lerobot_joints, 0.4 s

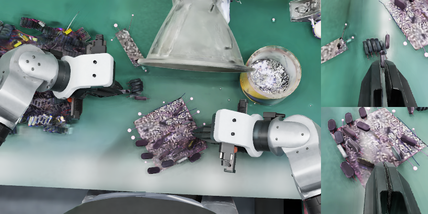R joints -9 -35 17 -3 2 5 66, 201 -61 12, 7 82 -56, 100 -7 1, 0. L joints -36 47 -32 8 -10 15 -68, 267 79 28, 2 -70 -71, -100 -4 1, 4. Camera 102 -1 711, 20 1 -98, 5 -100 0
{"right_j1.pos": -9.1, "right_j2.pos": -34.9, "right_j3.pos": 16.6, "right_j4.pos": -3.0, "right_j5.pos": 2.3, "right_j6.pos": 4.8, "right_j7.pos": 65.6, "right_grip.pos": 0, "left_j1.pos": -35.8, "left_j2.pos": 47.2, "left_j3.pos": -32.0, "left_j4.pos": 7.7, "left_j5.pos": -10.4, "left_j6.pos": 14.8, "left_j7.pos": -67.5, "left_grip.pos": 4}

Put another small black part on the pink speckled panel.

{"right_j1.pos": -8.6, "right_j2.pos": -35.0, "right_j3.pos": 16.9, "right_j4.pos": -3.9, "right_j5.pos": 1.8, "right_j6.pos": 6.2, "right_j7.pos": 65.1, "right_grip.pos": 0, "left_j1.pos": -16.7, "left_j2.pos": 36.0, "left_j3.pos": -26.8, "left_j4.pos": -39.0, "left_j5.pos": -14.0, "left_j6.pos": 64.7, "left_j7.pos": -29.4, "left_grip.pos": 0}
